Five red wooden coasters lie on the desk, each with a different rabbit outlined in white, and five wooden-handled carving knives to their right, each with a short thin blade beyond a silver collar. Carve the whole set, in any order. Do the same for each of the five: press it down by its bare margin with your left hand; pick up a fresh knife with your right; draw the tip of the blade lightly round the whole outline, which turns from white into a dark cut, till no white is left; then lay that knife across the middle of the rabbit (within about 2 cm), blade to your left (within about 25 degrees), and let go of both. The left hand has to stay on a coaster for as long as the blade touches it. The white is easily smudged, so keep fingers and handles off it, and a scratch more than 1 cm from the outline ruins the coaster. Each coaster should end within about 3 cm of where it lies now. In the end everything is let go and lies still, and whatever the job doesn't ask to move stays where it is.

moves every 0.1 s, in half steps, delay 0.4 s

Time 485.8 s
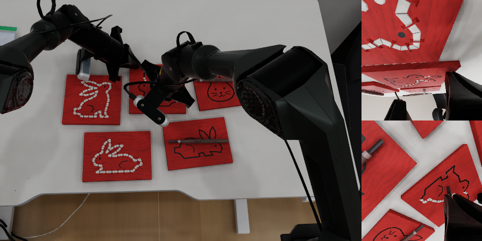C567 R507699350488597520418479553007 L493705371569572502501496600000

R498516505499500498493 L499510496
R499514503 L499508496
R502514493499500496493 L499508496
R503514484497498497493 L499510496
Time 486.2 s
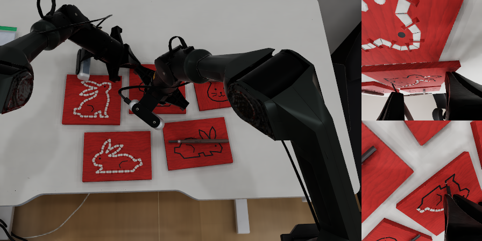C567 R504702349489597520417480552007 L493705371569572502501496600000

R502514482 L499510496
R503514480497496497493 L499508496
R502514476496496495493 L499508496
R501514474494496496493 L499510496
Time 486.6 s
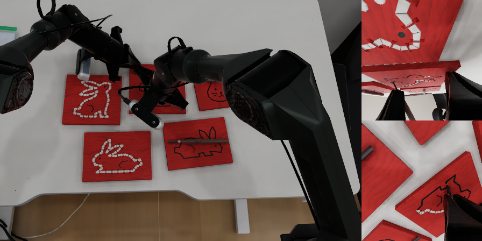C567 R504703349489597520417480552007 L493705371569572502501496600000

R500514477496496495493 L499508496
R501514478496498495493 L499508496
R502512482 L499510496
R501512485 L499510496
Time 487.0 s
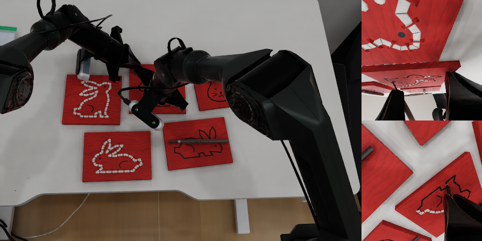C567 R504703349488597520417480551007 L493705371569572502501496600000

R500490487500498500493 L499508496
R497468492501498502493 L499508496
R495466510504500505493 L499508496
R489466536509504507493 L499510496
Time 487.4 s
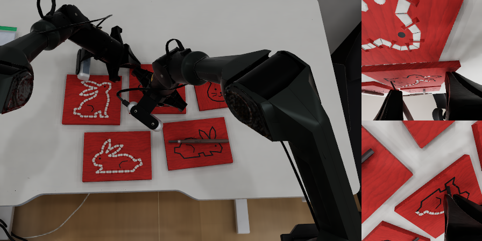C567 R503703349489597520416480550007 L493705371569572502501496600000

R485476558512506509493 L499508496
R482482574514508510493 L499508496
R489488559511506507493 L499508496
R495496553508506506493 L499508496
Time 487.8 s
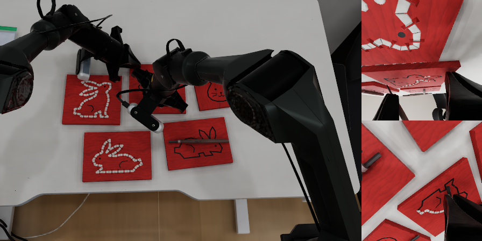C567 R503701347488597520416480550007 L493705371569572502501496600000

R494498549508506504493 L499508496
R493498553508506506493 L499508496
R498496541506506504493 L499508496
R499500534505504502493 L499508496
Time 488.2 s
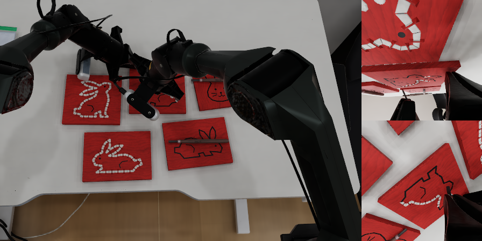C567 R501699355485596525418474551007 L493705371569572502501496600000

R498504530 L499510496
R497506529505504502493 L499510496
R499506526 L499508496
R499506526 L499508496
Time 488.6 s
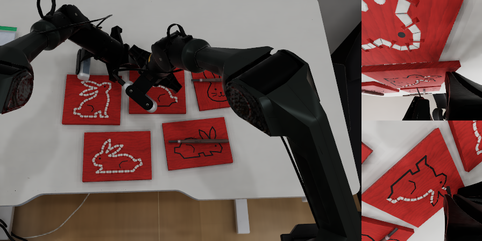C567 R499699361483594529420470551007 L493705371569572502501496600000

R497504529505504502493 L499510496
R500502523 L499510496
R502504518 L499508496
R502502516 L499508496
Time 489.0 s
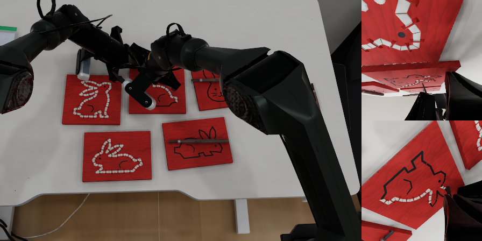C567 R499701364483594529420469552007 L493705371569572502501496600000

R501498515 L499510496
R501496515 L499508496
R501494515 L499508496
R501494515 L499508496
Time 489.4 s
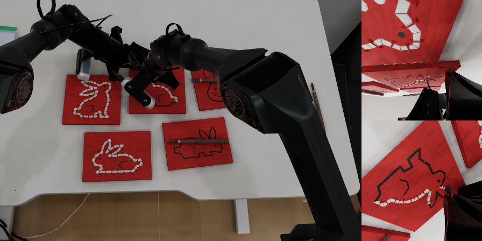C567 R498702365483594530421469552007 L493705371569572502501496600000

R501494515 L499510496
R501494515 L499508496
R501496510 L499508496
R499498504 L499510496
L499510496
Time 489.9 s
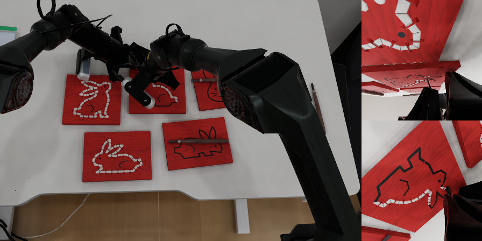C567 R499702365483594530421469552007 L493705371569572502501496600000

L499508496
L499508496
L499510496
R499508498 L499510496
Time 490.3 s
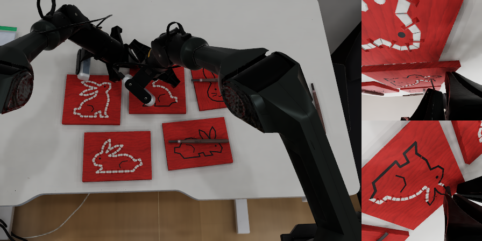C567 R499702367483593532421468553007 L493705371569572502501496600000

R499516498497498499493 L499508496
R501520496 L499508496
R501518491495498498493 L499510496
R505516485495498498493 L499508496
R509520478492498496493 L499508496
R510520473492498494493 L499508496
R511518471492498494493 L499508496
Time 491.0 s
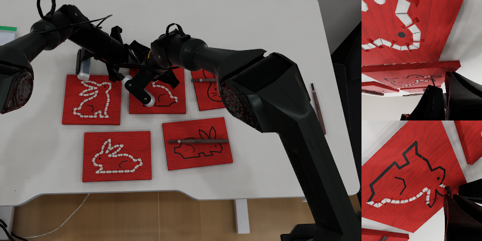C567 R499703367483593532421467553007 L493705371569572502501496600000

R515518469492498494493 L499508496
R517520469489498493493 L499510496
R517520469489498493493 L499510496
R513518472492498494493 L499508496
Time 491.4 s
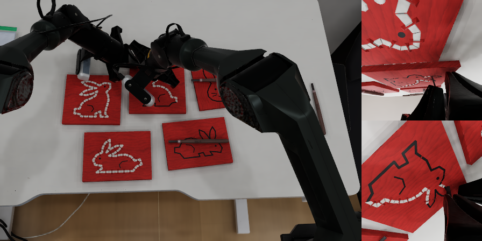C567 R498703367482593532421467552007 L493705371569572502501496600000

R514516474492500494493 L499508496
R513514476492500494493 L499510496
R512492479492498496493 L499510496
R509468482496498499493 L499508496
